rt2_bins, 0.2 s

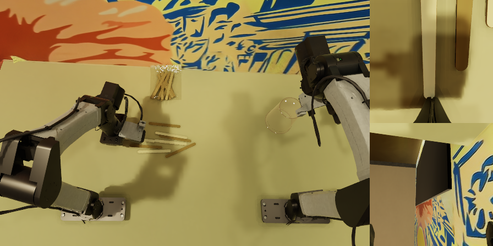R 283 -406 249, 13 -77 -62, 99 17 -1, 98. L 237 248 16, -4 -2 -100, -99 11 4, 2. Camera -3 -5 880, 32 4 -95, 1 -100 -3

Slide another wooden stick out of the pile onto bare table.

0 128 128 128 128 128 128 1 130 113 144 127 128 127 201
